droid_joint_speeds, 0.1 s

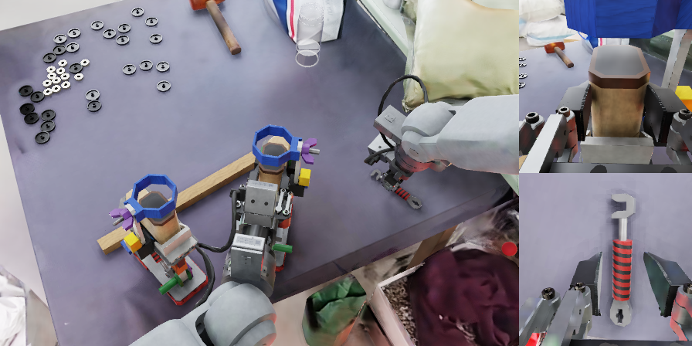R joints 35 44 -119 68 102 -30 -2, 558 -474 33, 24 -13 -96, 34 -92 21, 37. L joints 11 -71 56 -98 -56 4 -44, 564 -180 258, 81 -56 -18, -57 -82 0, 42. Camera 107 52 1030, 50 -23 -84, -42 -91 0

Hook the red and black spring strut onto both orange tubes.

[-0.04, 0.02, 0.01, -0.04, 0.01, 0.01, -0.01, 0.62, 0.00, 0.00, 0.00, 0.00, 0.00, 0.00, 0.00, 0.71]
